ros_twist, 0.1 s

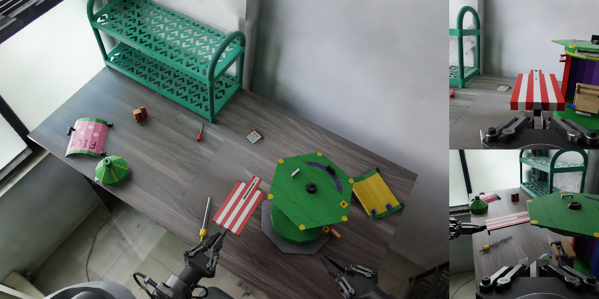R 376 -26 207, 29 86 -42, 95 -32 -1, 12. L 314 224 135, 98 -2 -22, 0 -100 9, 12. Camera 62 53 1073, 43 28 -86, 54 -84 0

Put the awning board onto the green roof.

right_twist: {linear: {x: 0.000, y: 0.000, z: 0.000}, angular: {x: 0.00, y: 0.00, z: 0.00}}
right_gripper: {position: 0.012}
left_twist: {linear: {x: -0.080, y: -0.072, z: 0.062}, angular: {x: 0.07, y: 0.01, z: -0.31}}
left_gripper: {position: 0.000}
